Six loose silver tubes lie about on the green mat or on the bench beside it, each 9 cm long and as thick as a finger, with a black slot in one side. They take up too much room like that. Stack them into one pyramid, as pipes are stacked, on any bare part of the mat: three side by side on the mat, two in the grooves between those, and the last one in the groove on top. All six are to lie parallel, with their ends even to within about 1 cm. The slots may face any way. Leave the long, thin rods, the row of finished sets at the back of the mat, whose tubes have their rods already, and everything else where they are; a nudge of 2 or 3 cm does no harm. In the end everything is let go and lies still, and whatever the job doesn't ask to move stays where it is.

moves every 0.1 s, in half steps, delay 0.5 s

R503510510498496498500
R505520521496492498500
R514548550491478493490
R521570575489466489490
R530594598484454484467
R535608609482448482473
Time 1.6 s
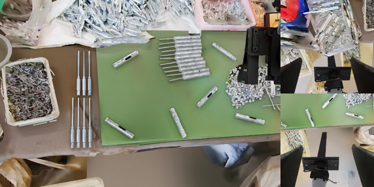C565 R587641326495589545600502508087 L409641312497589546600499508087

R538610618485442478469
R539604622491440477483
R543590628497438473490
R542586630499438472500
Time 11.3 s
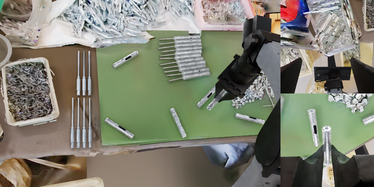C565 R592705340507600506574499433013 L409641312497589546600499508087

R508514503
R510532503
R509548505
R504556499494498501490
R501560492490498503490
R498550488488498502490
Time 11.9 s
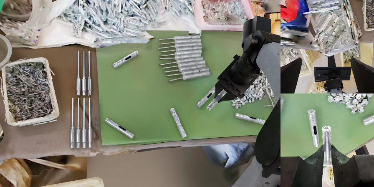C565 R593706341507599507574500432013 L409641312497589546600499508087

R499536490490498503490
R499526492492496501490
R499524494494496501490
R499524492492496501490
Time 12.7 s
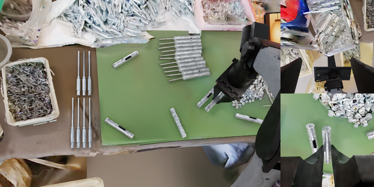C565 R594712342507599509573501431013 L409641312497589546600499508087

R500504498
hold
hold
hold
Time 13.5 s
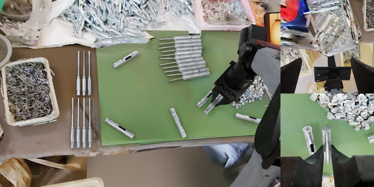C565 R594715341506600505574499433013 L409641312497589546600499508087

R500500500500502500506
hold
hold
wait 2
R501480508502500498500
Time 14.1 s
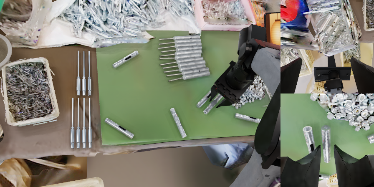C565 R594715341506600505574499433021 L409641312497589546600499508087

R502458514504500499500
R504426517506500499500
R505398527510500497500
R513400526514510498500
R521408523517518496500
R540440503512542499507
R554466487508562501507
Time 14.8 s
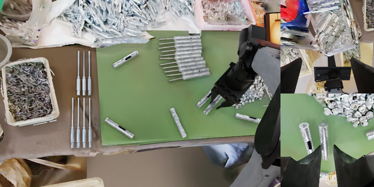C565 R594712339505600501574497433021 L409641312497589546600499508087

R572476475506584503511
R577478465503598504507
R577478463503604506500
R573478467503604506500
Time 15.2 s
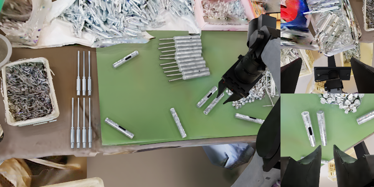C565 R596703339505600500569497427023 L409641312497589546600499508087

R558482475505588505500
R543490481506570503500
R521496493506544501500
R508502499506526499500
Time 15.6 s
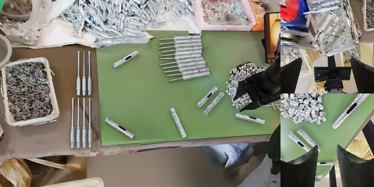C565 R610703333502600497527496404033 L409641312497589546600499508087

R501496506508512497500
R500492504506508497500
R501486504506504497500
R501484504506502497500
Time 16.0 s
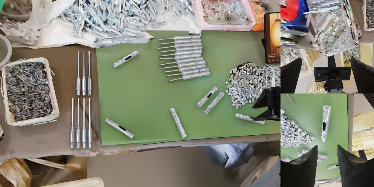C565 R619705327497600495486495401033 L409641312497589546600499508087

R501484504506502497500
R501484504507502495500
R503484504505502495500
R502488502
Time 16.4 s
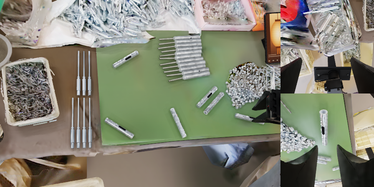C565 R619706327497600496483495402033 L409641312497589546600499508087

R502494500
hold
hold
hold
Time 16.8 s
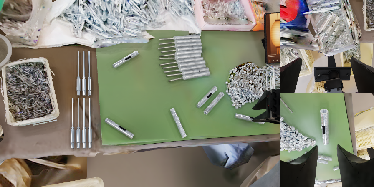C565 R619705328498600498482498402033 L409641312497589546600499508087

R502508500
R506516501
R506538499500498500500
R504558497
R501564492494498503500
R498564488491498505500
R496554487491498505500
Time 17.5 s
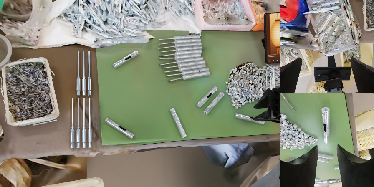C565 R619704328499600500481499402033 L409641312497589546600499508087

R496542487491498505500
R497530490491498505500
R499528490491498505500
R499526490491498505500
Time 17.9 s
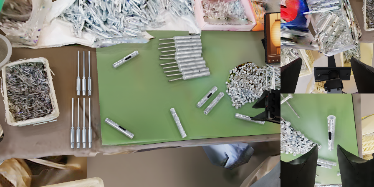C565 R620711329501600502481502402033 L409641312497589546600499508087

R499526490494498503500
R499524492494498503500
R499520492494498503500
R499514494
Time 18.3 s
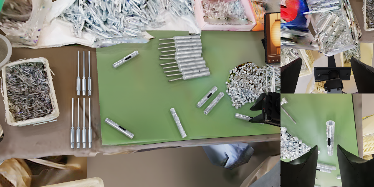C565 R620712329500600502481502402033 L409641312497589546600499508087

R500506496
hold
hold
hold
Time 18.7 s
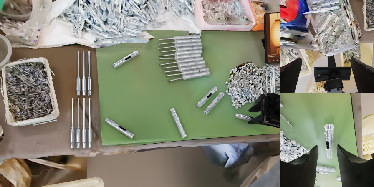C565 R620715328498600499481499402033 L409641312497589546600499508087

R500500500500500500466
R500500500500500500466
R500498500500500500485
R500500500500500500489
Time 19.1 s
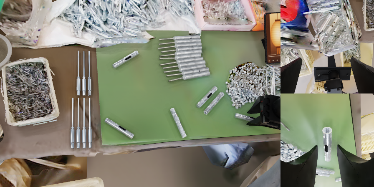C565 R620715328498600498482498402033 L409641312497589546600499508087

R500500500500500500489
R500498500500500500489
R505476507502500498490
R508454513504500497490
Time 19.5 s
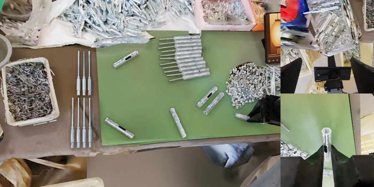C565 R620715328498600498482498402012 L409641312497589546600499508087

R499418524506492497490
R493386537511482493490
R463388556515458492490
R433400572517436492490
R397432584515414494490
R380456586513402496490
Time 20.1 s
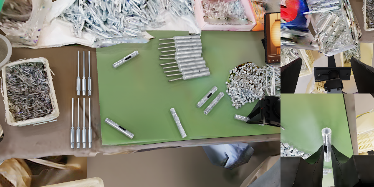C565 R619713326496600494482494402012 L409641312497589546600499508087

R377476583508396499490
R380490576504396500490
R406504561504414500490
R425512551506432501490
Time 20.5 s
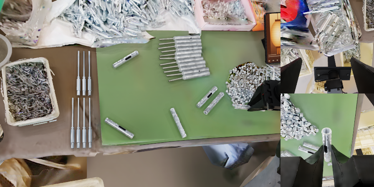C565 R610700335499600497510497401012 L409641312497589546600499508087

R456528527504458500490
R476542511502474502490
R489530505502486502490
R489522493496492501490
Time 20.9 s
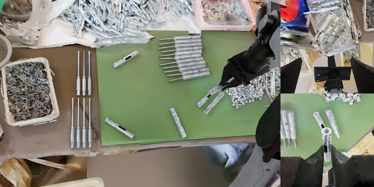C565 R588699348500600498562498422012 L409641312497589546600499508087

R490510497
R490506501
R490504501
R490504501
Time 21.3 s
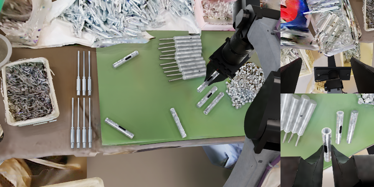C565 R585704350500600499572499431012 L409641312497589546600499508087

R490504501
R492504499
R496502500
hold
hold
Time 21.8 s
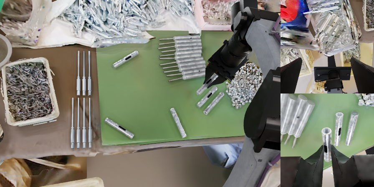C565 R585705350500600498573498432012 L409641312497589546600499508087

hold
R496506500
R496514500
R494532497500498502490
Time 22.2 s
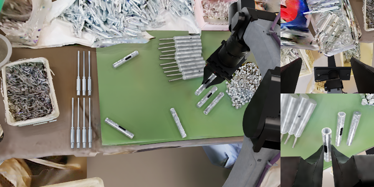C565 R584706350500600497574498432012 L409641312497589546600499508087

R494546497
R495546495
R495540493
R495522495
R496512498
R496504500
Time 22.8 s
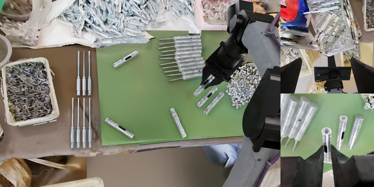C565 R584710350500600499574499433012 L409641312497589546600499508087

R496502500
hold
R496500500
hold
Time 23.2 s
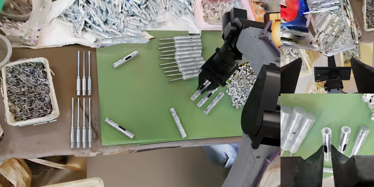C565 R584715350500600498574498433012 L409641312497589546600499508087

hold
R498500500500498500514
R500500500500500500509
R500500500500500500507
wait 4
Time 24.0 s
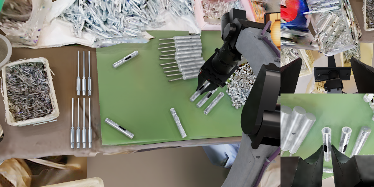C565 R584716349500600497574498433021 L409641312497589546600499508087

R501484508502500498500
R502470514504500499500
R502456516
R502444520508500499500
R502450520510500499500
R502458518510500499500
R505468509508500499540
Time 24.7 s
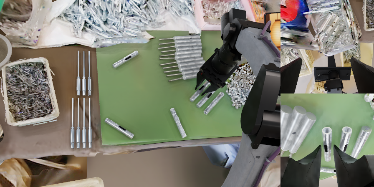C565 R584715349500600496574498433021 L409641312497589546600499508087

R510476499506500499540
R521476491506500499540
R531474478506500501527
R530470484508500499519
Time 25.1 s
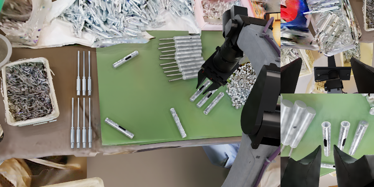C565 R584713349500600495574497433021 L409641312497589546600499508087

R531470490508500499506
R523480497508500497500
R516486502508500497500
R512494503508500497500
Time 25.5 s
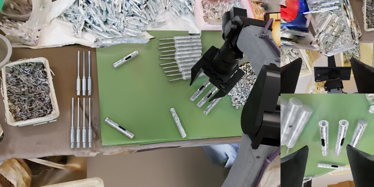C565 R584713346499600494575497434083 L409641312497589546600499508087

R511504505508502497500
R512504503506502497500
R510502501
R510498501
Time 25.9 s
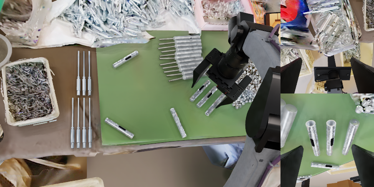C565 R586714344498600494575497434086 L409641312497589546600499508087

R510498501
R512498501
R512498501
R510498501
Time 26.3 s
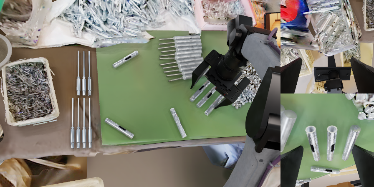C565 R587716345498600496576499435086 L409641312497589546600499508087

R510498501
R510498501
R512498501
R512498501502504496460
R510496501502504496460
R512496498500504496461
R510496497500504496483
R510496497502504496490
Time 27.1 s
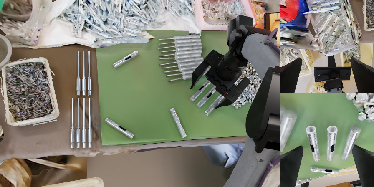C565 R587716345498600496576499435086 L409641312497589546600499508087

R510496497502502496495
R508496497500502498495
R508496499500502498495
R508498499500502498505
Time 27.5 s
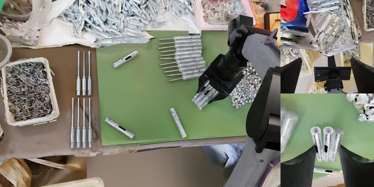C565 R587716345498600497576499435036 L409641312497589546600499508087

R508498499
R508498499
R508498499
R508498499
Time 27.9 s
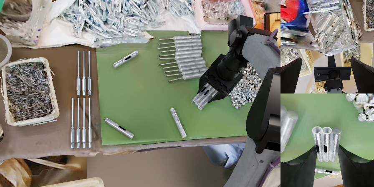C565 R587716345498600498575500434036 L409641312497589546600499508087

R508498499
R506498499
R506498499
R504498499
R504498500
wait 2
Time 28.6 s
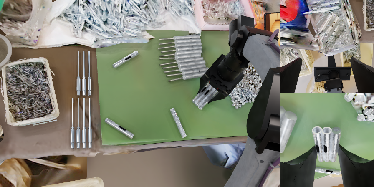C565 R587716345498600498575500434036 L409641312497589546600499508087

hold
R502498500500498498517
R502498500500498498517
R498498502502500500512
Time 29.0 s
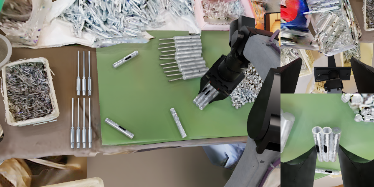C565 R588716345498600497575500433036 L409641312497589546600499508087

R489498509
R489498509
R489498509
R492480515
R493460521506502503500
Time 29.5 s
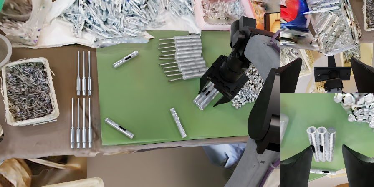C565 R589716344501600496575497434052 L409641312497589546600499508087

R495430522508502503500
R496406520508502503500
R489410511508492503500
R481424508510484501500
R462458481504460502491
R443484459500436504491
R423494438496410503484
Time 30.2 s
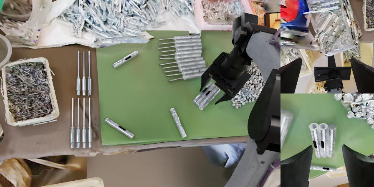C565 R589708345501600496575497434053 L409641312497589546600499508087

R418500429496396503489
R418496429498388504494
R420492430498386504500
R433494439498398504500
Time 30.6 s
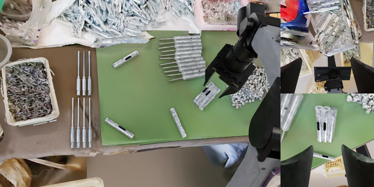C565 R584702342501600499586498449042 L409641312497589546600499508087

R444498449498410504500
R464506465498436504500
R477510475496456503500
R488508484496476503500
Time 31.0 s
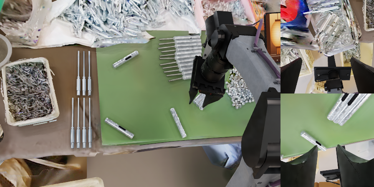C565 R572703332502600498600498495034 L409641312497589546600499508087

R490506487496486503500
R491502491498490504500
R489500491496492503500
R489498491496494503500
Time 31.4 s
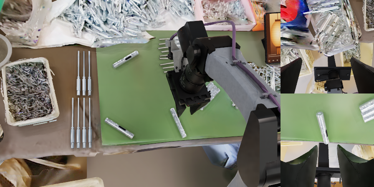C565 R565703327502600499595499531034 L409641312497589546600499508087

R489498491496494503500
R491498491496496503500
R495498493
R495498495
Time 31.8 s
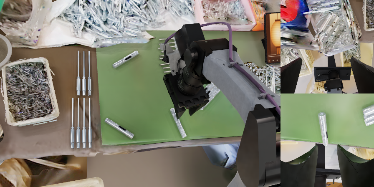C565 R565704327502600499594499535034 L409641312497589546600499508087

R496498498
R496498500
hold
hold
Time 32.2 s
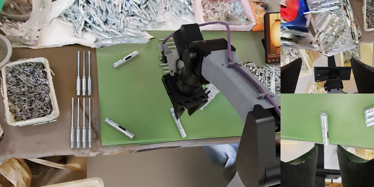C565 R564704326502600499593499537034 L409641312497589546600499508087

hold
hold
R500508500
R500516500502498498500
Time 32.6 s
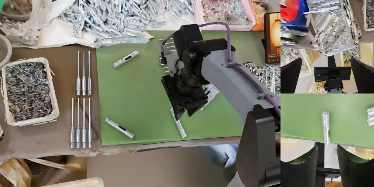C565 R564704326501600498593500537034 L409641312497589546600499508087

R501538494
R501558490500496498500
R506562485
R506558485494498497500
R506548487492500497500
R506538485490500497500
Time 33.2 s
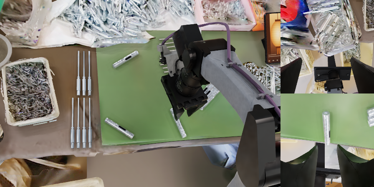C565 R563707327500600500593500538034 L409641312497589546600499508087

R506530487492500497500
R505526489494500497500
R505524489492500497500
R506524487492500497500
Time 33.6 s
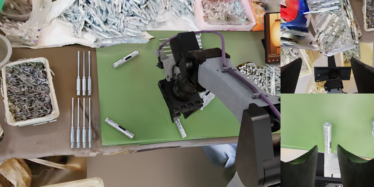C565 R563712326500600501592500539034 L409641312497589546600499508087

R505522489492500497500
R505518491494500497500
R505510495
R502504498
